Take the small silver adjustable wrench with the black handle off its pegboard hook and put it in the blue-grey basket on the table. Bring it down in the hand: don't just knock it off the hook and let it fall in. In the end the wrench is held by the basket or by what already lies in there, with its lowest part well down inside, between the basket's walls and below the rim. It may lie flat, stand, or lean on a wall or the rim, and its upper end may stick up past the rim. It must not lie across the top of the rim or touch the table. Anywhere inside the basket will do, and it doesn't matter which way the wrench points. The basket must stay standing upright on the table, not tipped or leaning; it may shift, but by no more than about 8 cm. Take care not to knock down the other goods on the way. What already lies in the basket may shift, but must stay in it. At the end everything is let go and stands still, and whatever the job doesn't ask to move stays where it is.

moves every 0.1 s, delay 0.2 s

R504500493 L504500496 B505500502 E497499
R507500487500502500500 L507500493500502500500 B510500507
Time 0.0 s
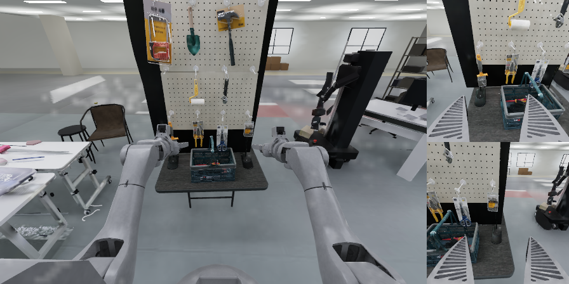C530 R564615441502545589600499499119e552593285 L449614443503544590600498498119e437593287 E500530

R510503482 L509501491 B515500510
R510504482499502500500 L509501491500502500500 B518500512
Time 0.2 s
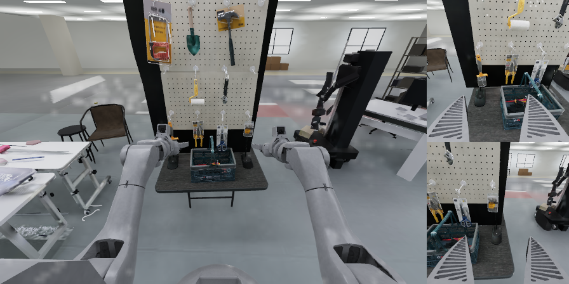C530 R564614440502544590600499498119e552594284 L450614442503544590600498497119e437593287 E500530

R511503482499502500500 L511501490500502500500 B520500513
R511503482499503500500 L511502490499503500500 B521500514
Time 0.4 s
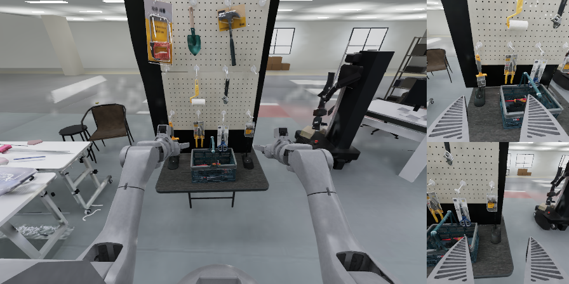C530 R565614437503544590600499497119e552595281 L451613441504544590600498496119e437594285 E500530

R511503481 L511502490 B521500514
R510504481499502500500 L510501490500502500500 B521500513
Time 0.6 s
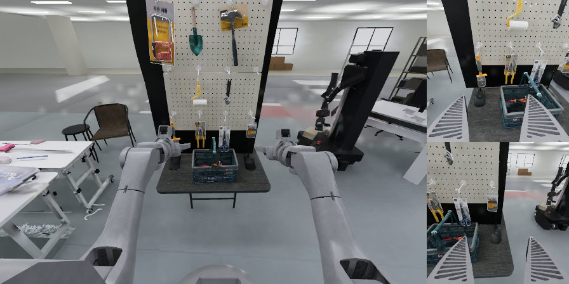C530 R567614434504544589600499496119e552596279 L453613439505544590600498495119e437594284 E500530

R511504481500503500500 L511501490500502499500 B521500513
R511504481 L510502490500502499500 B521501513
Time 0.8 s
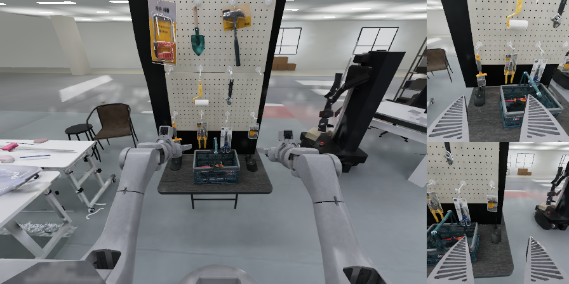C530 R569614430505545589600499495119e552597276 L455613437506544590600499494119e437595283 E500530

R511503481499503500500 L512501490500503500500 B521501514
R511502482 L512502489500503500500 B522501514
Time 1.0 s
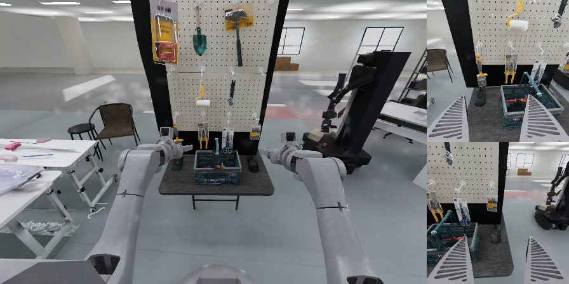C530 R570614427506544589600499493119e552598273 L456613436507544590600498493119e437596281 E500530

R510503481499502500500 L510502489 B522501514
R510504481500503500500 L511502489499502499500 B522502514
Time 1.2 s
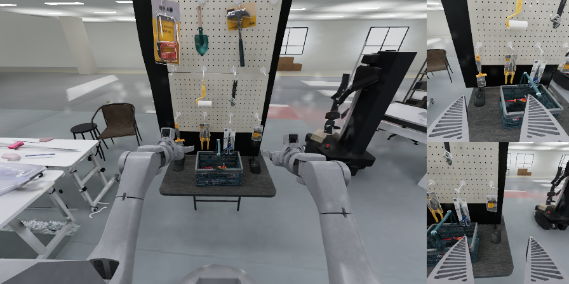C530 R572614423508544589600499492119e552599271 L458613434509544590600499491119e437596280 E500530

R510504481 L511501490499503499500 B522502514
R510502481499502500500 L511501490500503500500 B522502513
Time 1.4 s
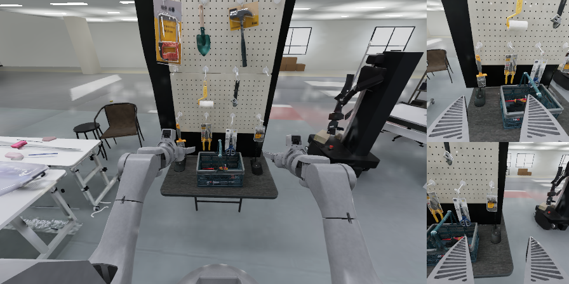C530 R573614420509544589600500491119e551600268 L459614432510544589599499490119e437597278 E500530

R510501481499502500500 L510501489500503500500 B521502513
R509503481499503500500 L510501489 B521502513
